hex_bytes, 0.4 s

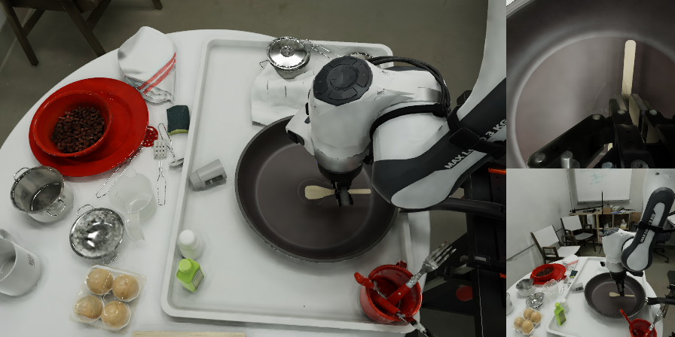R 162 729 327, 17 98 3, 7 1 -100, 11. Camera 785, -1 89 45, 100 1 0

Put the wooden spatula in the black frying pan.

7FC7E98AD800800800FFF
